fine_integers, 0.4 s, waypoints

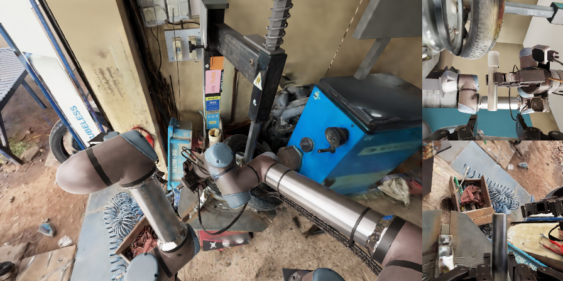R 336 194 947, 24 41 -88, 59 66 47, 25. L 337 312 937, -46 -88 12, 8 9 99, 52. Camera -72 74 1627, 69 4 -72, 6 -100 0
33598,19392,94743,10312,27822,7405,2459,33728,31170,93750,14250,-3281,-4209,5216

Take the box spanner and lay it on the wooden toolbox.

33599,19394,94734,10310,27818,7409,13,31509,23496,94148,14257,-3267,-4207,5206
